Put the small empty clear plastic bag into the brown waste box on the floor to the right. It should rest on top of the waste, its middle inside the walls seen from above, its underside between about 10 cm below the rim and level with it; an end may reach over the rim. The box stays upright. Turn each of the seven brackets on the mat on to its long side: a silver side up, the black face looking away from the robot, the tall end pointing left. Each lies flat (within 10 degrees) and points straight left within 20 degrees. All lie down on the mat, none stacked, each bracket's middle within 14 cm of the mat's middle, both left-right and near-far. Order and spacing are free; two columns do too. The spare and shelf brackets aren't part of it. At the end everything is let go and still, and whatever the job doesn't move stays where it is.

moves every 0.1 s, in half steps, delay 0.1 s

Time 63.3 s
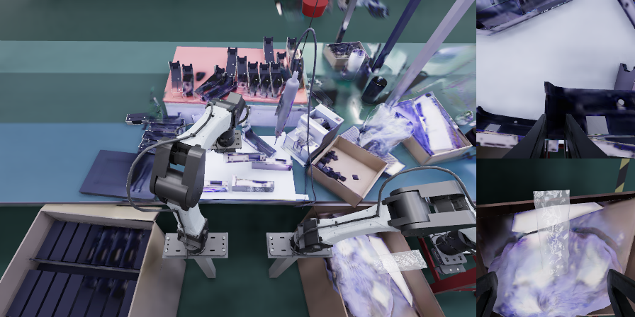C557 R661712294512599501508500400098 L493683374497599510600502508017

L547484453445506494490
L541486451442506494490
L537488450442508494490
L537506460452508494490
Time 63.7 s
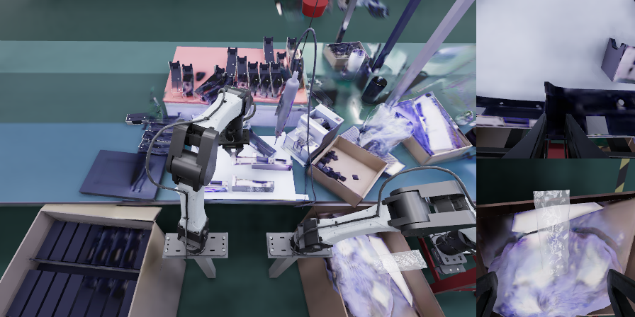C557 R661712294512599501508500400098 L499684372499599485600502504017

L540520470462506494490
L532514474474504495490
L526516479481504496490
L519512482488502496490
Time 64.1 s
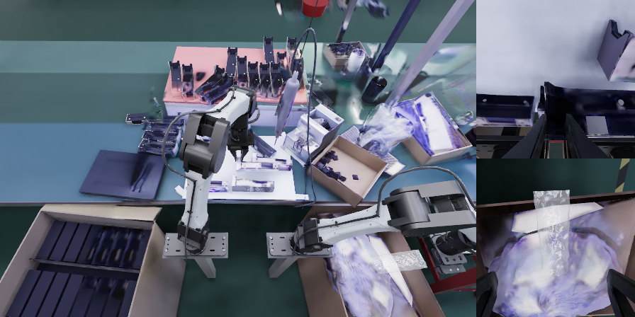C557 R661712294512599501508500400098 L504691370499595470600501502017

L515514484492502497490
L514518485492502497490
L512518484491502498490
L510514483491502498490
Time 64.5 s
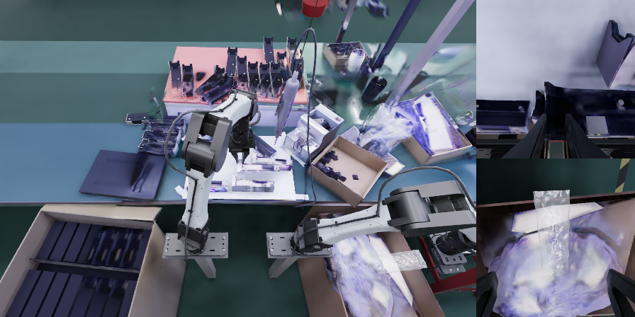C557 R661712294512599501508500400098 L504694370500595470600501501017

L509512482491502498490
L507510478490502500490
L507510478490502500490
L505512476490502500490
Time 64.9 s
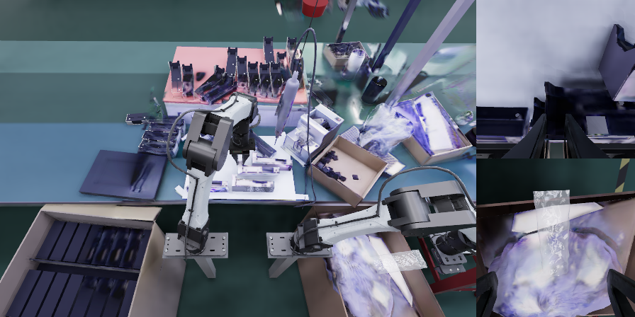C557 R661712294512599501508500400098 L505697370500595469600501501017

L506506479491502498490
L507500480493500500490
L508494483493500500490
L506492482493500500490
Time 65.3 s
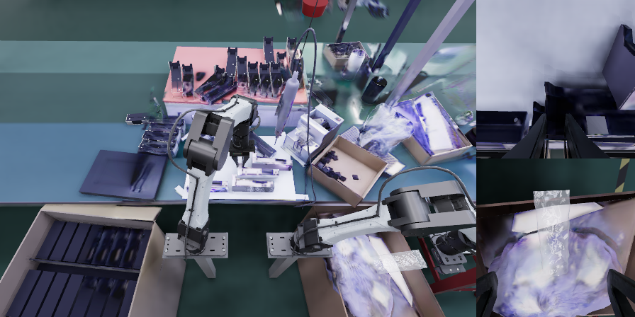C557 R661712294512599501508500400098 L505699369499595469600501501017

L506492479490500500490
L506492479490500500490
L504492481490500500490
L502492484493500500490
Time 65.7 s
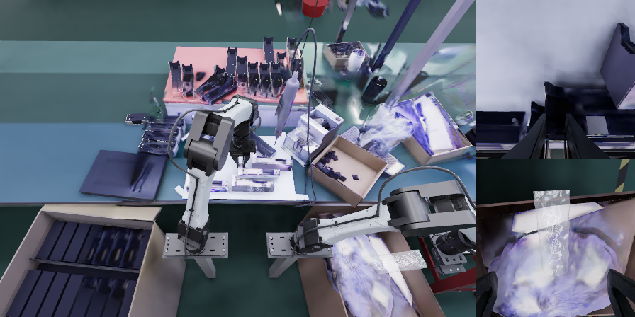C557 R661712294512599501508500400098 L505699368500595468600500500017

L500492490
L499494494
L498496499
L500496500
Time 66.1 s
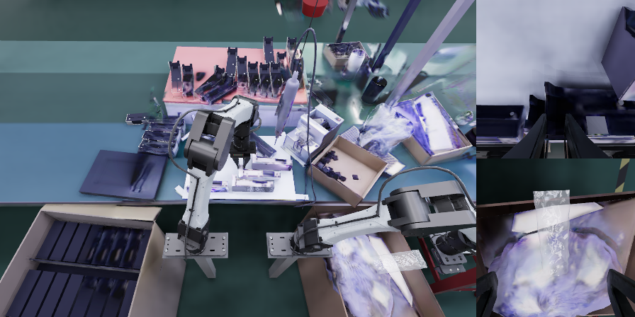C557 R661712294512599501508500400098 L505698367500594465600500500017

L500496503
L500496503
L500498503
L500498503
L500498503
L500498503
L500498503
L500498503
L500498503502500501523
L500498503502500501523
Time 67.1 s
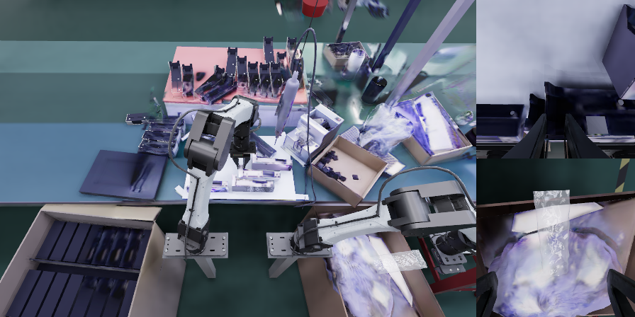C557 R661712294512599501508500400098 L505698367500594465600500500030

L500498503502500501517
L499498504
hold
hold
